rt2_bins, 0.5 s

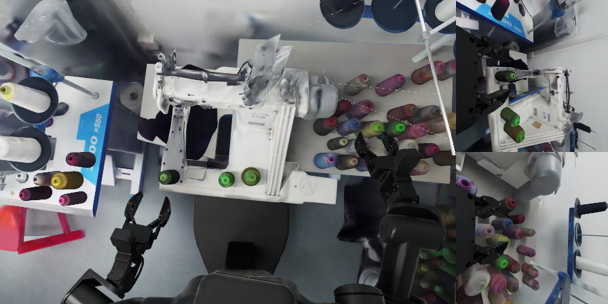R 415 -430 277, 81 3 -59, 4 -100 0, 67. L 210 275 346, 80 -14 -59, -17 -99 0, 75. Camera 296 3 1202, 7 5 -100, 1 -100 -5

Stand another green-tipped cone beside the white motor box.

0 144 94 125 129 129 107 96 128 128 128 128 128 128 71
